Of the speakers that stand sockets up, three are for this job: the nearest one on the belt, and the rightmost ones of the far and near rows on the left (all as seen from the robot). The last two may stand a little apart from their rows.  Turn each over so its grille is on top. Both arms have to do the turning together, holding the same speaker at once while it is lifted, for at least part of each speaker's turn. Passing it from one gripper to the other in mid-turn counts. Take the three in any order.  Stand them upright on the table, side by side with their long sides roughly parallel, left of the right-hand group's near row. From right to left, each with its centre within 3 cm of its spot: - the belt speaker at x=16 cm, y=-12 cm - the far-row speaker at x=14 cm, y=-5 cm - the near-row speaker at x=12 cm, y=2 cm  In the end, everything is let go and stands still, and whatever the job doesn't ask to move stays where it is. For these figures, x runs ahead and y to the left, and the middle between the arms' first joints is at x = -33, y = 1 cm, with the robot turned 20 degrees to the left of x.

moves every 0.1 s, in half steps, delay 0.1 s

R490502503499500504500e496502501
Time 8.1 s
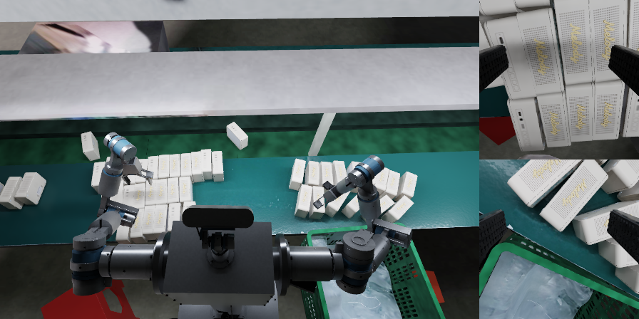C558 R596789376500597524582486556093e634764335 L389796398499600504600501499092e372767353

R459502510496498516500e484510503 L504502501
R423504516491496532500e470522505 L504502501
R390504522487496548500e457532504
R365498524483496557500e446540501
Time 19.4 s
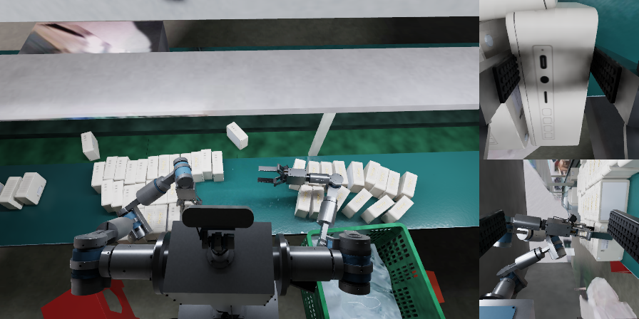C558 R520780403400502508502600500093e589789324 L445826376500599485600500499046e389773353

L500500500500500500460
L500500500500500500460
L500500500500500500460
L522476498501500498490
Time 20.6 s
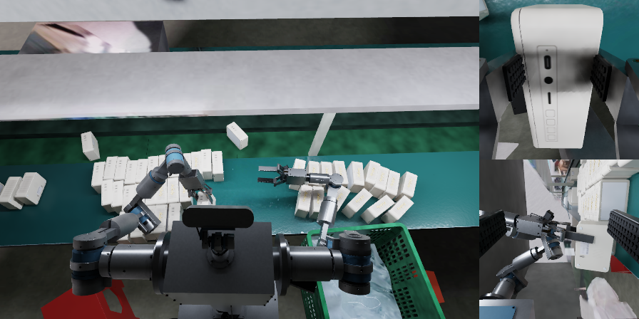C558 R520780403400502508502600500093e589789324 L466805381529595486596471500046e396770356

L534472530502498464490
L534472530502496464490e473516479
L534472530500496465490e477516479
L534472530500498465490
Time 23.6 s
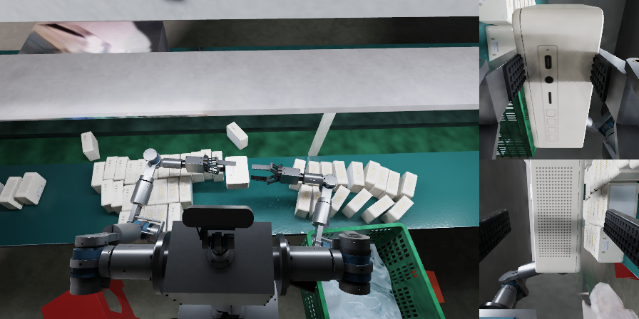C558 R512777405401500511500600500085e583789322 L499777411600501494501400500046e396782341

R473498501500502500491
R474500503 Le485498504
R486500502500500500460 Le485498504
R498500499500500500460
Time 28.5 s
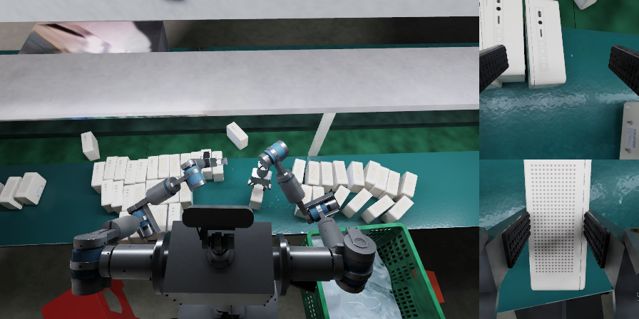C558 R526812400501598517598502480046e575771352 L476800431521582554597475500092e400771355

R500506500 L499502502502498506500
R502510499 L495506506503496510500
R502510499499500498490 L495506506503496510500
R502508499 L497504505503496510500e525504493
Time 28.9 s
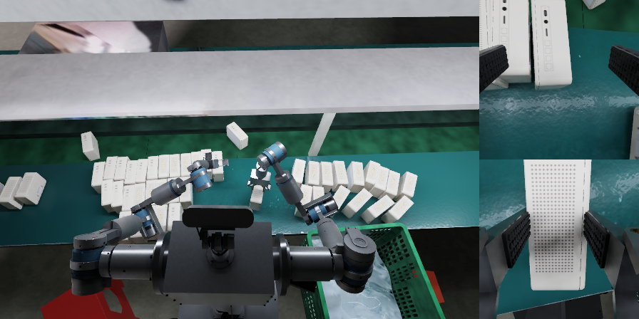C558 R526814399503599517598501480046e574772351 L475802432514582555598482502092e404771355

R500506500e489506491 L497504505505498509500e526506490
R500506500e486508489 L499506502504498505500
R500506500 L497504503502496506500
R500506500 L497504503502496508500
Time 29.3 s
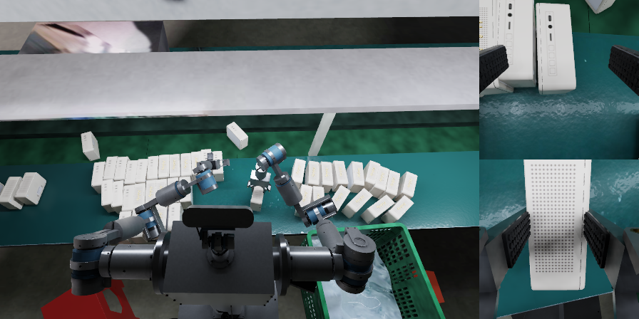C558 R527816399504599516598500480046e573773349 L474803433507581558599488504092e408771355

R501506502 L497504503502498506500
R500506500499500498490 L497502503501498504500
R500504500 L499502502502498506500e518504491
R502504499 L499502502e520506490
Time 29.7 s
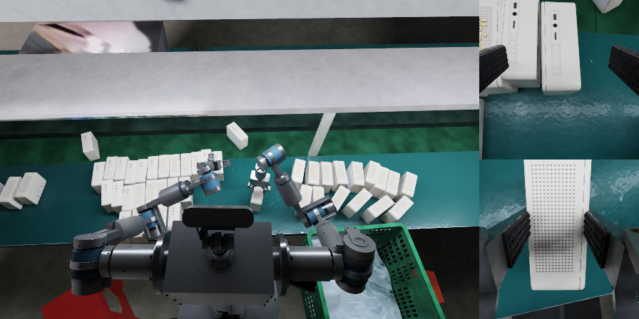C558 R527817399504599516598499479046e573773349 L474803433503581559599492506092e410770355

R502504501 L499504502501498504500
R501504502 L499504502502498506500
R500504500 L499502502502498506500
R500506500 L499502502
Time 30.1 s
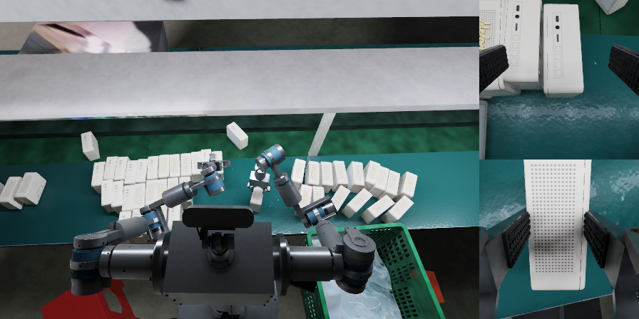C558 R526817399504599516598500480046e573774348 L473804434499580559600496507092e413771354

R500506500e491506492 L497502503501498504500
R500504500e491506492 L497504503502498506500
R500504500 L499502502502498506500e516504491
R500504500 L499502502502498506500e518504489
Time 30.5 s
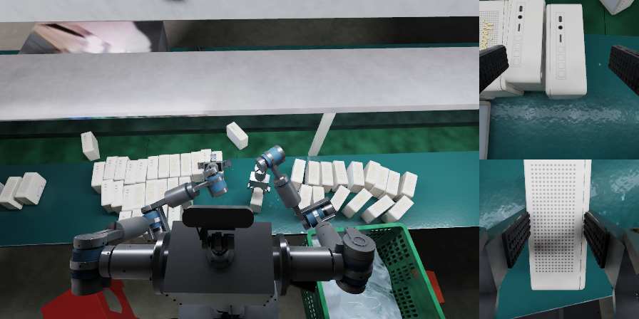C558 R527819399504599516598499480046e572775347 L473805434496580560600499508092e414770354

hold
hold
hold
hold
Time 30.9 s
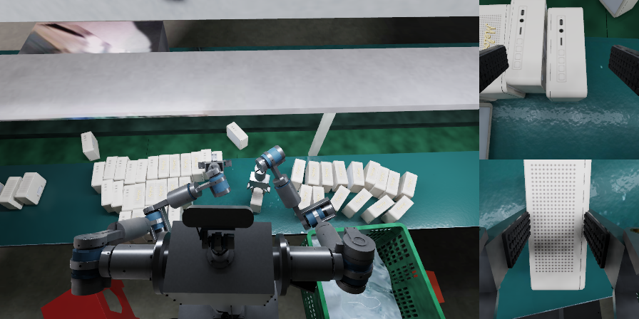C558 R527819399504599516598499480046e572775347 L473805435494579561600500509092e416770353

R501502502
R500504500
R500504500
R500504500
R500504500
R502504499
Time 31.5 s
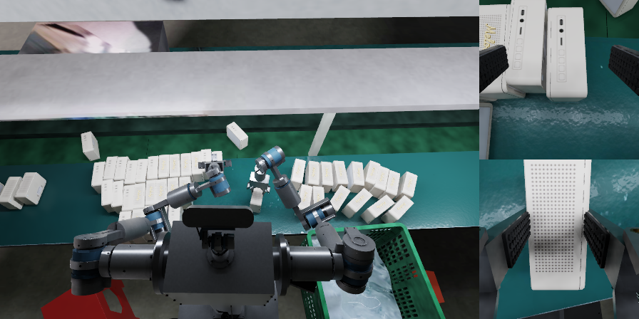C558 R526820399504599516598499480046e572775347 L473805435494579561600501509092e416770353

R502504499
R500504500
R500504500
R501504502
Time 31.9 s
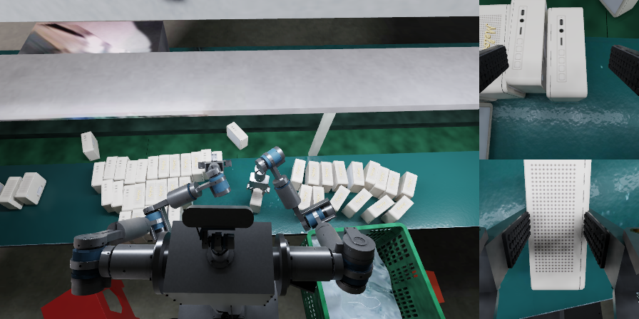C558 R526820399504599516598500480046e572775346 L473805435494579561600501509092e416770353

R500500500
R500500500
hold
hold
R501500502500500500517
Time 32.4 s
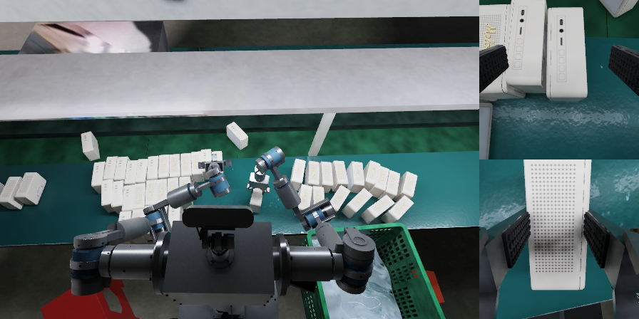C558 R526820399504599517598500480046e572775346 L473805435494579561600501509092e416770353

R501500502500500500517
R500500500500500500516
R500500500500500500505
hold
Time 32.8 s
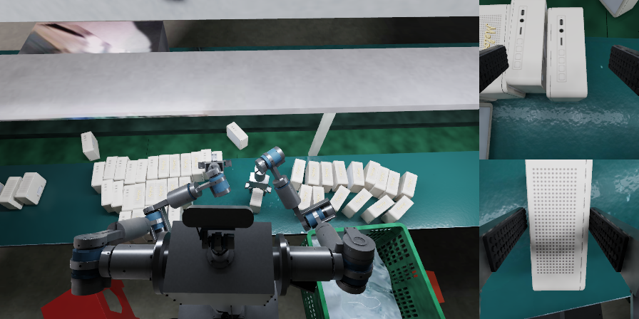C558 R526820399504599517598500480061e572775347 L473805435494579561600501509092e416770353

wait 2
R502462499
R502424499501500504500
R514426504504500520532
R526444503505500532532
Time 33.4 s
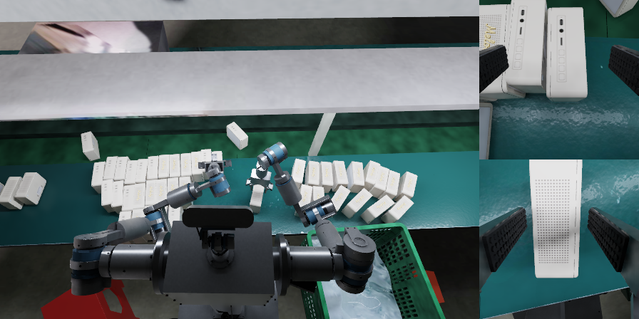C558 R526808400497598519598507481072e574773349 L473805435494579561600501509092e416770353

R532454503506500534521
R530456504506500534506
R533458505506500536500
R532458503506500536500
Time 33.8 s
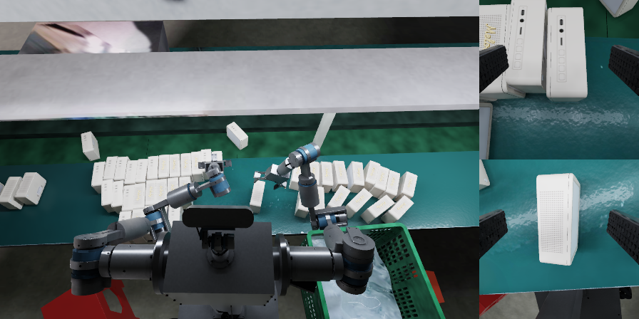C558 R532800400475594522594529481092e583776345 L473805435494579561600501509092e416770353

R532458503506500536500
R530456504506500536500
R532458503506500536500
R530456502506500536500
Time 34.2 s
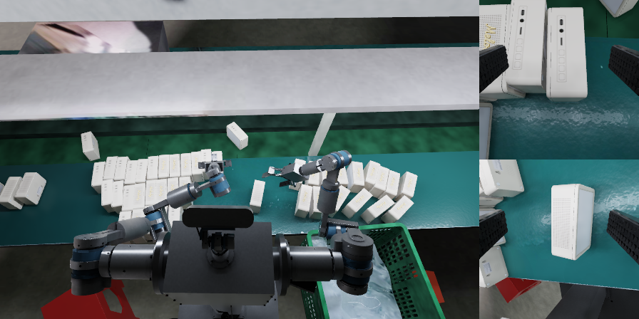C558 R539790401450583526582555484092e591781339 L473805435494579561600501509092e416770353

R528458502506500534500
R528460502505500532500
R517478501501500518500
R504496501
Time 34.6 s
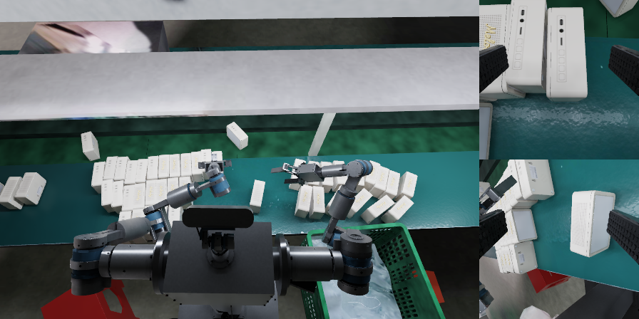C558 R545782402432568529567573487092e596783333 L473805435494579561600501509092e416770353

hold
hold
hold
L502508493489500499481
L504514486479500498481
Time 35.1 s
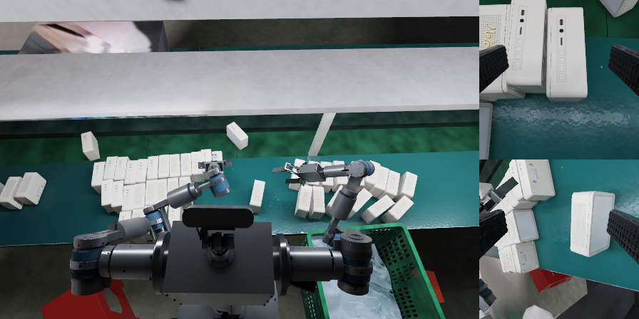C558 R545782402432567529566574487092e596783333 L473805434494580559600501509089e417770353

L506516486474500497487
L508516485474500497500
L508512485476498497500
L506512486478498496500e495460535
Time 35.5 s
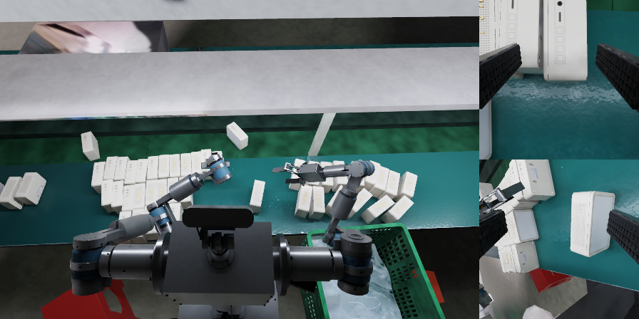C558 R545782402432567529566574487092e596783333 L474809431495590543600501509072e421765356

L505510488480500497500e484458538
L502510491481502499500
L504508491483500499500
L504508493485500498500
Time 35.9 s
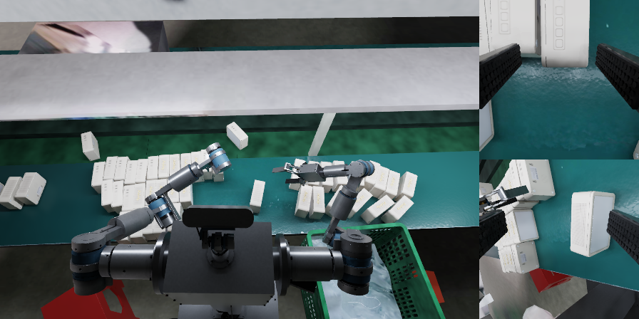C558 R545782402432567529566574487092e596783333 L474812428496596529600501509072e420758362

L504508493487500500500e485466527
L504506493489500499500e480462531
L501504496489500499500
L501506496489500499500
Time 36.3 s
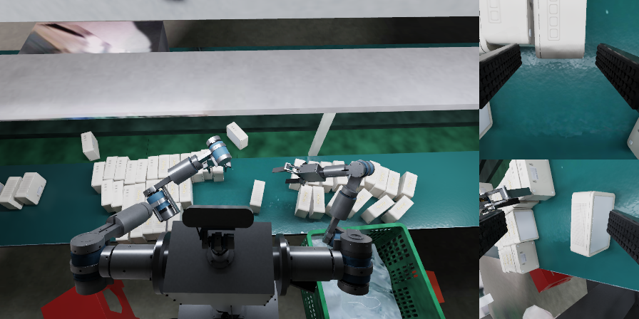C558 R545782402432567529566574487092e596783333 L475814426497598519600501509072e419751366

L503504495491500498500
L503504495491500498500e490472517
L501504496491500498500e487468520
L499502498494500500500
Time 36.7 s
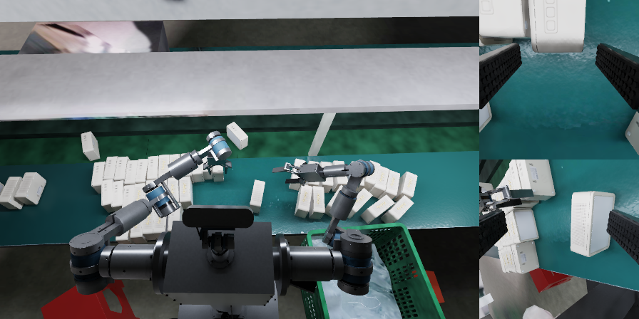C558 R545782402432567529566574487092e596783333 L476815425499599512600500509072e419747368

L501504498
L501504498498500499500
Le494484508
L502502499e493482510
